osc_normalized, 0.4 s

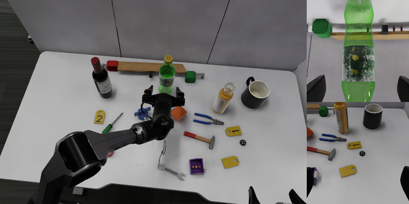R 115 -312 246, 88 3 -48, 4 -100 1, 99. L 446 6 163, 87 2 -50, -1 100 1, 85. Camera -4 -7 938, 46 5 -89, 12 -99 0

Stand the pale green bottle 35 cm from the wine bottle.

[0.000, 0.000, 0.000, 0.000, 0.000, 0.000, -1.00, -0.002, -0.007, -0.003, 0.000, 0.000, 0.000, -0.73]
